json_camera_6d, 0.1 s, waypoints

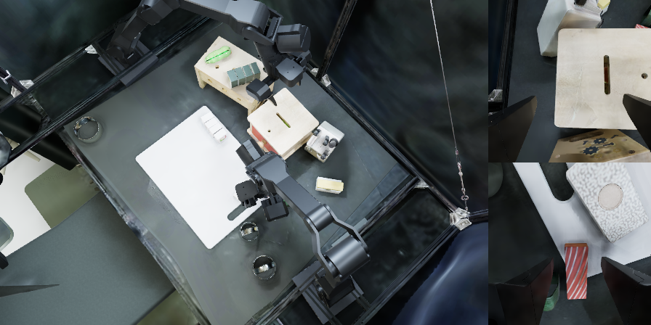R 67 82 1041, 5 25 97, -30 -92 26, 47. L 115 -193 985, 36 57 74, -74 66 -15, 85. Camera 1061, 0 -27 -96
{"right": {"position": [0.067, 0.082, 1.041], "rotation": [-0.952, 0.305, -0.035, -0.303, -0.918, 0.256], "gripper": 0.047}, "left": {"position": [0.115, -0.193, 0.985], "rotation": [0.571, 0.491, -0.658, -0.736, 0.661, -0.146], "gripper": 0.085}}

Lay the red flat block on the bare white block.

{"right": {"position": [0.067, 0.084, 1.051], "rotation": [-0.951, 0.308, -0.037, -0.307, -0.917, 0.256], "gripper": 0.048}, "left": {"position": [0.114, -0.193, 0.984], "rotation": [0.566, 0.495, -0.660, -0.740, 0.658, -0.141], "gripper": 0.086}}
